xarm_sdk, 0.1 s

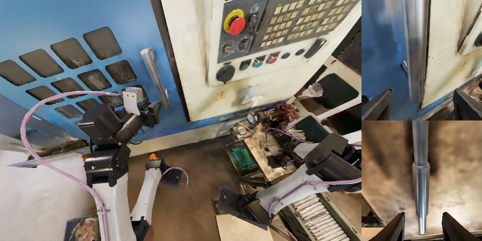R 260 -386 30, -15 -7 -99, 46 -89 -1, 35. L 229 231 551, 95 -6 -32, -2 -99 13, 59. Camera 55 -6 890, 35 29 -89, 33 -93 -17
right.set_servo_cartesian([259.8, -385.8, 30.2, -179.4, 9.3, 27.4])
right.set_gripper_position(335)
left.set_servo_cartesian([228.5, 231.1, 551.4, 157.8, -70.0, 19.7])
left.set_gripper_position(560)

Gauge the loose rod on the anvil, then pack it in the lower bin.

right.set_servo_cartesian([260.4, -384.6, 16.3, -179.4, 9.1, 27.1])
right.set_gripper_position(338)
left.set_servo_cartesian([228.4, 231.2, 551.3, 157.8, -69.9, 19.7])
left.set_gripper_position(572)
